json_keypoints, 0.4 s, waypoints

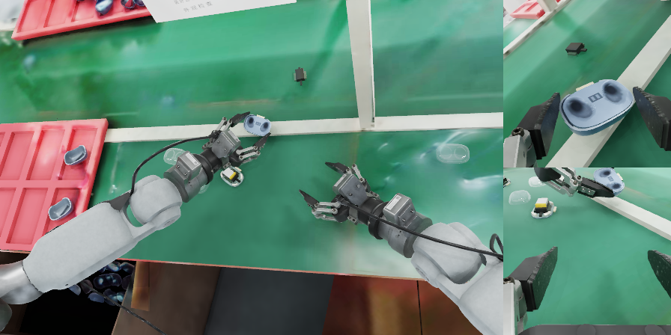R 482 -67 47, 57 74 -35, 79 -61 -1, 80. L 612 69 47, 78 -48 -40, -62 -69 -37, 63. Camera 145 -196 846, 39 29 -87, 12 -96 -27
{"right": {"points": [413.2, -156.1, 88.5, 442.5, -36.5, 47.3, 521.3, -97.3, 46.8]}, "left": {"points": [518.6, 126.5, 95.5, 586.9, 40.5, 31.8, 637.9, 97.9, 62.8]}}

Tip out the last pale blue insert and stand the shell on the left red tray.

{"right": {"points": [414.0, -156.3, 88.5, 442.7, -36.7, 46.8, 521.6, -96.8, 46.6]}, "left": {"points": [455.5, 99.9, 96.9, 530.1, 24.9, 31.9, 569.3, 61.4, 65.7]}}
